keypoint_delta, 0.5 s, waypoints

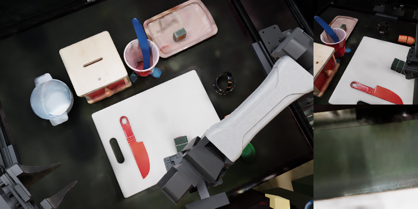R 81 695 -28, 6 96 -27, -96 -2 -29, 71. L -184 489 -50, 63 49 60, 69 -1 -72, 45. Camera 735, 0 98 19, 100 0 0

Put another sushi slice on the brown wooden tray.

R503508502497501501505503507 L500500500497500504503500497
